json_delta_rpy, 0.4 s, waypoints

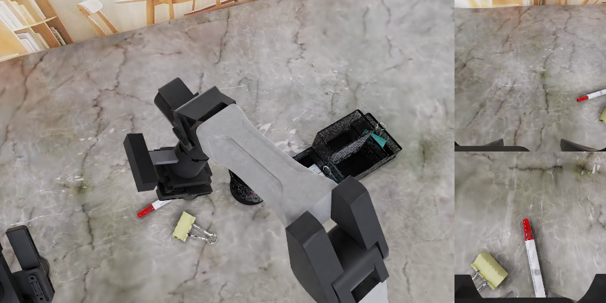R 422 1 38, -7 48 -87, 99 10 -3, 44. L 299 251 198, 71 0 -70, 0 -100 0, 74. Camera 147 1 742, 42 -12 -90, -27 -96 0

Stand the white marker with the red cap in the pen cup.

{"right": {"position": {"x": 6.1, "y": 14.4, "z": -26.3}, "rotation": {"roll": 0.8, "pitch": -1.2, "yaw": -1.4}, "grip": 0.58}, "left": {"rotation": {"roll": 0.1, "pitch": -0.1, "yaw": 0.0}}}
